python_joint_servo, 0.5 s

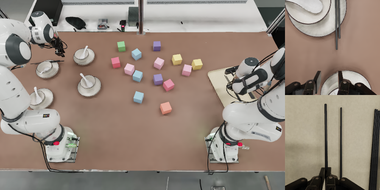R joints -31 3 3 -161 -46 168 4, 350 -683 56, 4 -19 -98, 24 -95 20, 6. L joints 7 20 0 -114 1 137 -91, 614 606 139, 3 1 -100, 99 12 3, 34. Camera -242 -7 1119, 45 0 -89, 0 -100 0
right.servo_j([-0.537, 0.045, 0.061, -2.806, -0.807, 2.925, 0.069])
right.gripper.move(0.006)
left.servo_j([0.115, 0.353, -0.002, -1.982, 0.018, 2.386, -1.587])
left.gripper.move(0.034)

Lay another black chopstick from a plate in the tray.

right.servo_j([-0.520, 0.178, 0.002, -2.711, -1.018, 2.966, 0.233])
right.gripper.move(0.000)
left.servo_j([0.136, 0.449, 0.019, -1.881, -0.009, 2.351, -1.563])
left.gripper.move(0.030)
